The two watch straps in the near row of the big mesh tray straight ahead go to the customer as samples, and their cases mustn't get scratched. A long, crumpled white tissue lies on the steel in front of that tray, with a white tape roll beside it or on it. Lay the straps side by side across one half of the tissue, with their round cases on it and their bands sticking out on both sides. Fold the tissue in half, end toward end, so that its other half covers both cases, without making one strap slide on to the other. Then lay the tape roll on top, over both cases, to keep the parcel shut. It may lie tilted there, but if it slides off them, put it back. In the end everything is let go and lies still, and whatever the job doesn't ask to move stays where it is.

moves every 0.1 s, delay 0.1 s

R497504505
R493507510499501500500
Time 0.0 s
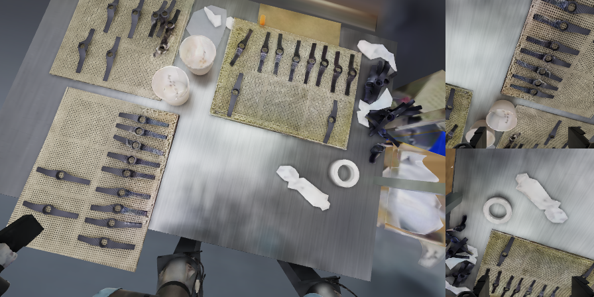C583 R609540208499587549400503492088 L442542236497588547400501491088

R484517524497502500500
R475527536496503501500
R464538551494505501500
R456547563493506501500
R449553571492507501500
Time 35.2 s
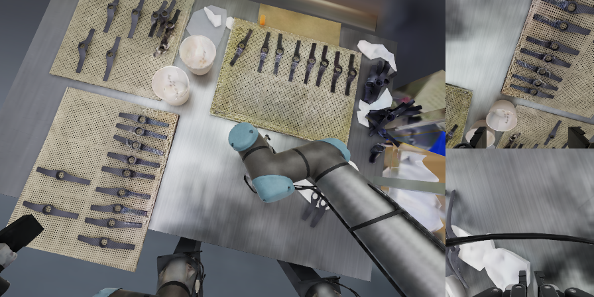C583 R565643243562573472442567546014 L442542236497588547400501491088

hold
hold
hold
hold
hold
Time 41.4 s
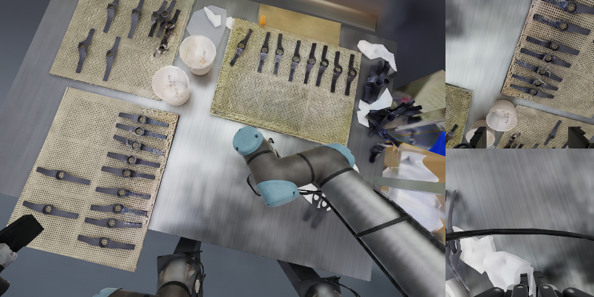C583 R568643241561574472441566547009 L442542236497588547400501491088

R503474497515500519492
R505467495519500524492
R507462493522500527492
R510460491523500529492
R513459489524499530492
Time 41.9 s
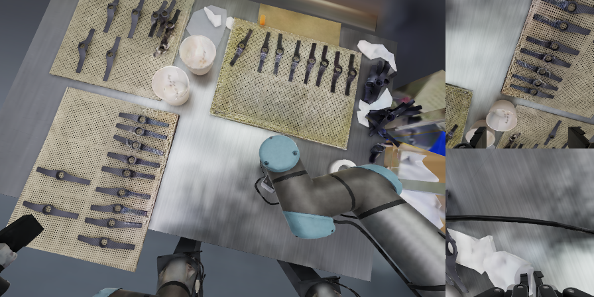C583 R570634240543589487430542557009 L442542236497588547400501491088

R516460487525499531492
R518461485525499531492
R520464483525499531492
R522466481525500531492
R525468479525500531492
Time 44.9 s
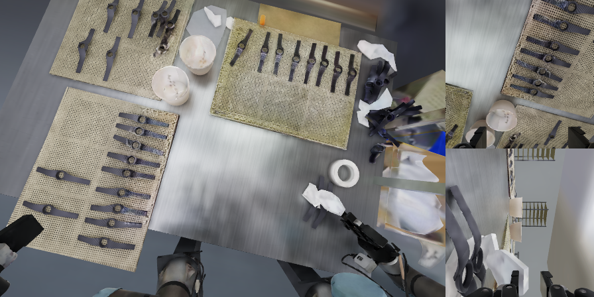C583 R614623204434501575499400500026 L442542236497588547400501491088

hold
hold
hold
R504497497498500497500
R508494494496500494500
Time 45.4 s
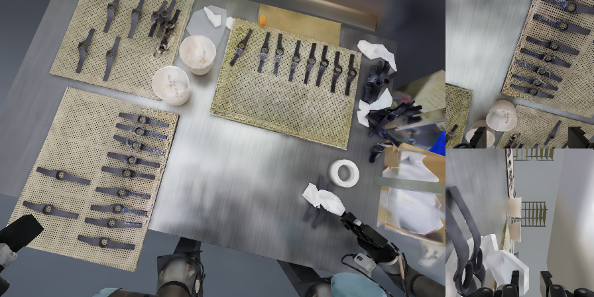C583 R614623204434501575499400501026 L442542236497588547400501491088

R512491492493500490500
R515488491490500486500
R513488496484499480505
R509489501480499475505
R504490510474499468507
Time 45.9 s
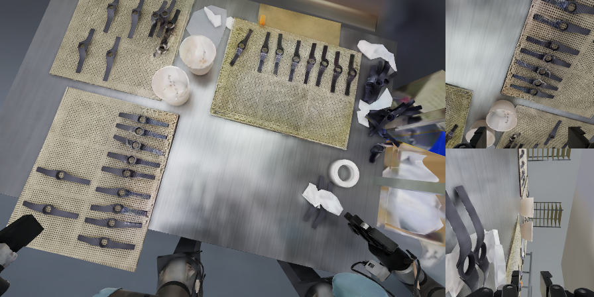C583 R618620202435518574486402512026 L442542236497588547400501491088

R500491518470498463507
R499491522467498460505
R499491524465498457500
R502491524465499456500
R505491524466499455500
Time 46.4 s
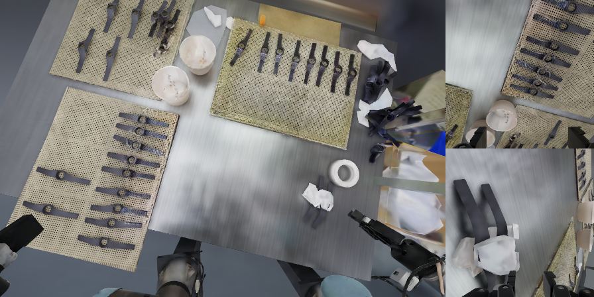C583 R617619206446560558453421539034 L442542236497588547400501491088

R520499535467499458507
R534507545468499462506
R552520551469499467512
R564532555470498471512
R567537551473498475510
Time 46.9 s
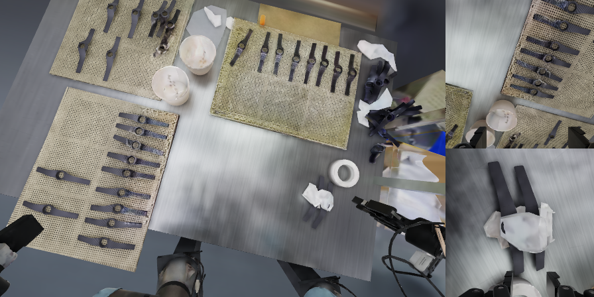C583 R624621216477593528428464559041 L442542236497588547400501491088

R566539546475498478509
R553533536480498483506
R541526527485499487505
R527517518490499492500
R516510511494499495500
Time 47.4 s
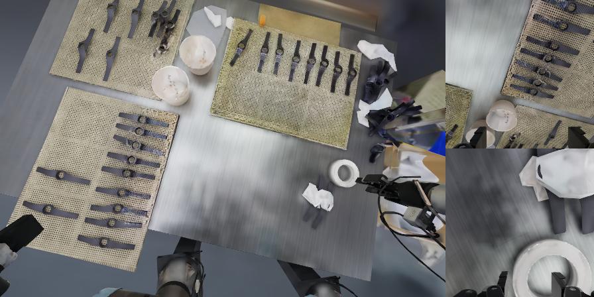C583 R643631229498600503422496563051 L442542236497588547400501491088

R508506506497499498500
R504503503
R501501501
hold
hold
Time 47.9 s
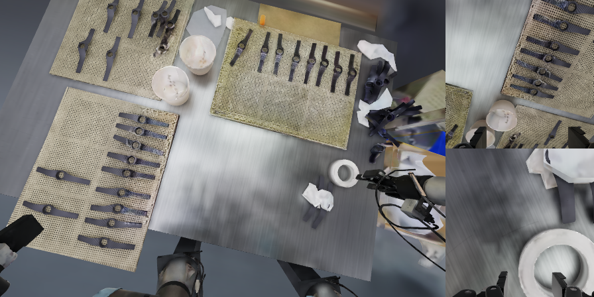C583 R645633230499600500422499563052 L442542236497588547400501491088

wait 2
R500506500
R500513499
R501520499
R501526499
R501526499
R501525499
R500522499
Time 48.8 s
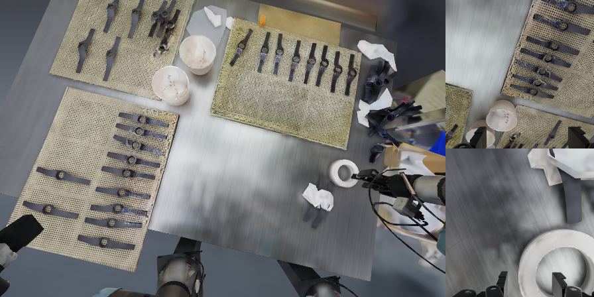C583 R645638230500600500422500562052 L442542236497588547400501491088

R500520499
R500515499
R500510499
R500506499500501500460
R500503499500501500460
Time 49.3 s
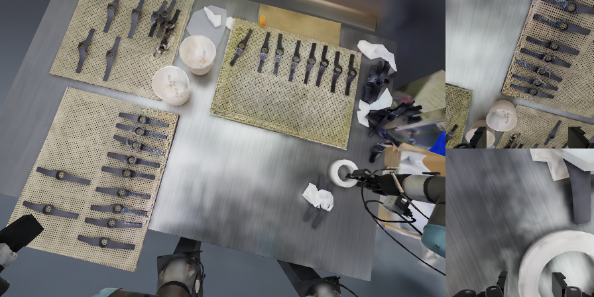C583 R645643230500600500422500562052 L442542236497588547400501491088

R500501499500501500460
hold
R500500499500500500462
R500500500500500500476
R500500500500500500477
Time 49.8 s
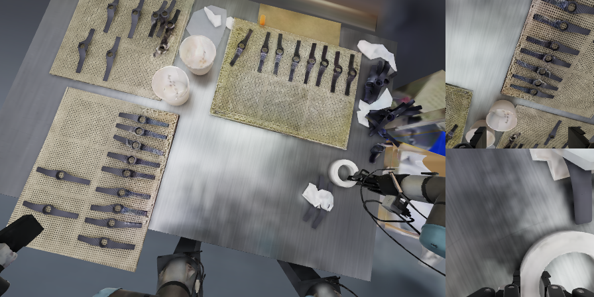C583 R645644230500600500422500563023 L442542236497588547400501491088

R500500500500500500477
R500492500
R500485500
R500463499
R500442500
R485434486503500503490
R469433471505500506490
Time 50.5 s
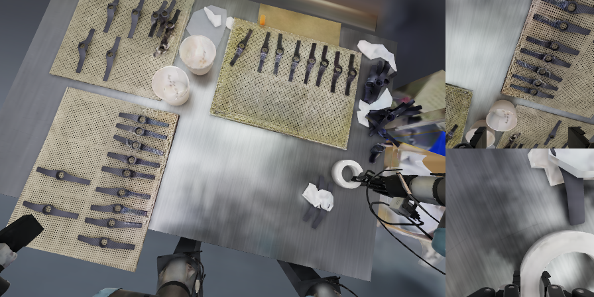C583 R645637229499600500422500563023 L442542236497588547400501491088

R449451453508500510490
R434471437511499513490
R429488433512499514490
R428498432512499514490
R440502445510500512490
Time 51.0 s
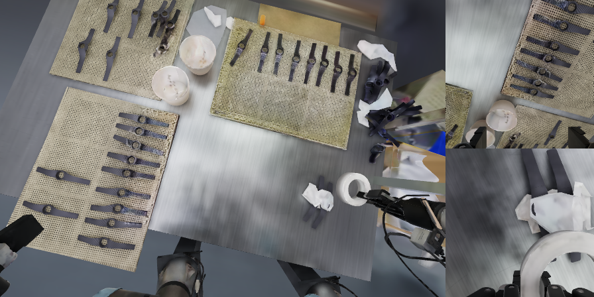C583 R628624213488599510423485562023 L442542236497588547400501491088

R453503457508500510490
R469503472505500506490
R481501484503500504490
R490500492
R495500496
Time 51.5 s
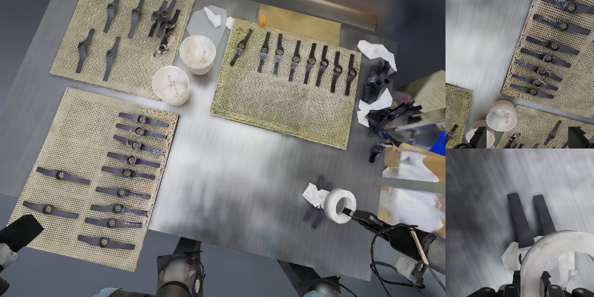C583 R617625203480597516425475561023 L442542236497588547400501491088

R498499498
hold
hold
hold
hold
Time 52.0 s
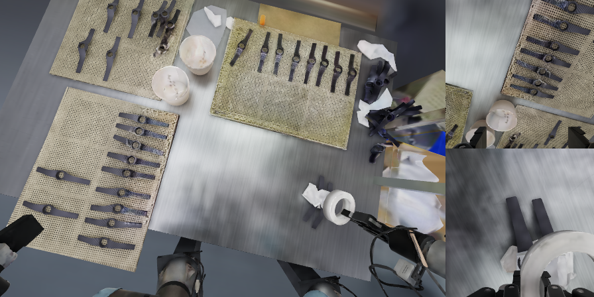C583 R616625203479597516425474561023 L442542236497588547400501491088

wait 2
R500505501
R501510500
R501521500
R501530499
R501530499
R501528499
